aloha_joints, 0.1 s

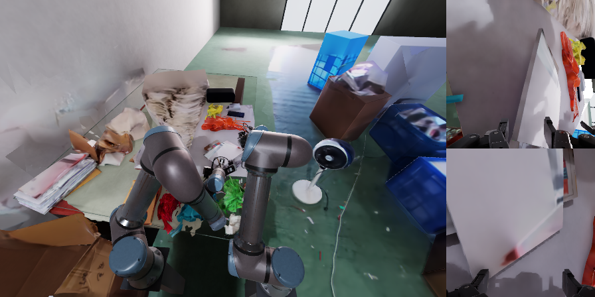R joints 82 -49 96 -165 -68 56, 776 -154 42, 49 30 -82, 69 44 57, 87. L joints 32 -55 130 -205 -48 59, 554 -23 57, 82 -6 -57, 56 -16 82, 46. Camera -129 -55 923, 69 3 -72, 5 -100 1
[0.561, -0.954, 2.266, -3.584, -0.843, 1.031, 0.52, 1.431, -0.860, 1.674, -2.874, -1.181, 0.979, 1.00]

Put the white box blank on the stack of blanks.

[0.570, -0.942, 2.248, -3.624, -0.827, 1.068, 0.43, 1.429, -0.874, 1.678, -2.863, -1.180, 0.977, 1.00]
